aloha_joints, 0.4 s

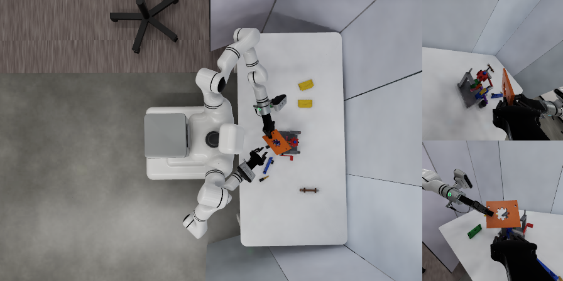R joints -23 97 -144 -100 6 -11 12, 255 -55 135, 69 62 -37, 62 -77 -14, 24. L joints -34 -68 162 103 -24 10 -72, 290 23 179, 27 -82 -50, -57 -56 61, 8. Camera -17 -50 2007, 0 3 -100, 100 -2 0
[-0.595, -1.189, 2.831, 1.790, -0.414, 0.182, -1.263, 0.14, -0.404, 1.699, -2.515, -1.743, 0.102, -0.190, 0.209, 0.41]

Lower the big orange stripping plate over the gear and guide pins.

[-0.594, -1.191, 2.829, 1.789, -0.412, 0.180, -1.263, 0.00, -0.373, 1.727, -2.507, -1.722, 0.101, -0.165, 0.209, 0.39]
